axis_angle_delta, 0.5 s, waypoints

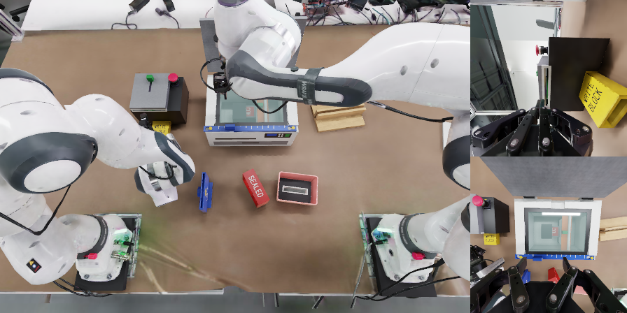R 413 34 278, 2 -2 -100, 0 -100 2, 79. L 426 402 127, 94 33 1, 1 0 -100, 1. Camera -14 35 938, 32 2 -95, 0 -100 -2

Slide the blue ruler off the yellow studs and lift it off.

right position: -4.7 1.8 -6.0; rotation: 0.31 0.90 -0.32 2.4; gripper: 7.9
left position: 0.0 0.0 0.0; gripper: 0.0
